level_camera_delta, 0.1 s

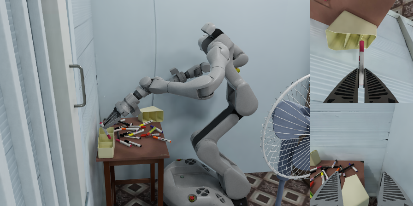R 11 634 2050, -91 40 -11, -12 0 99, 119. L -281 670 1462, -73 65 -21, 41 17 -89, 14. Camera 870, 0 34 94, 100 0 0

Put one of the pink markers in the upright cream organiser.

R500500500500500500499 L485493507485510509486
